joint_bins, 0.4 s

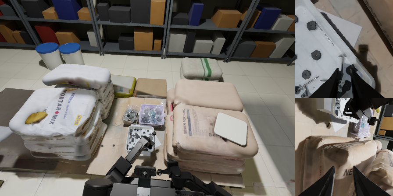R joints -11 47 42 -145 5 40 76, 274 -157 208, 77 16 -62, 60 16 78, 31. L joints 25 0 -34 80 15 -3 -78, 465 -11 49, 32 -24 -92, -59 -81 0, 20. Camera -86 -7 1218, 68 4 -73, 9 -100 3

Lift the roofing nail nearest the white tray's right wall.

128 128 128 128 128 128 128 77 130 125 123 128 132 132 129 50
